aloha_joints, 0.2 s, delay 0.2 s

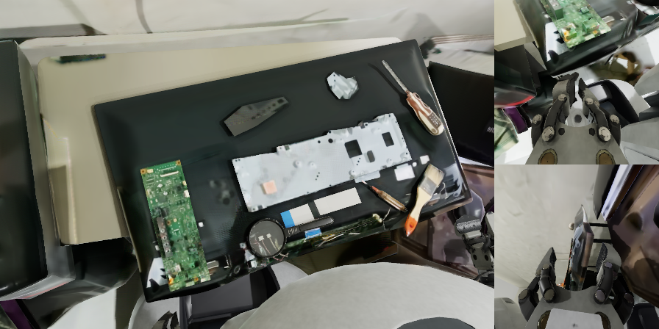R joints -112 -77 137 -49 45 -50 78, 151 -499 34, 100 5 -1, 0 -7 -100, 81. L joints 152 -85 -86 -96 104 -5 35, 47 181 13, 81 -29 -51, -34 -94 0, 0. Camera 177 179 911, 16 -20 -97, -14 -97 18
[2.647, -1.491, -1.495, -1.679, 1.807, -0.084, 0.619, 0.00, -1.948, -1.342, 2.385, -0.853, 0.777, -0.868, 1.355, 0.67]

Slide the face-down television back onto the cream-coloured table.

[2.619, -1.496, -1.491, -1.641, 1.811, -0.076, 0.631, 0.00, -1.901, -1.324, 2.374, -0.779, 0.776, -0.900, 1.374, 0.67]
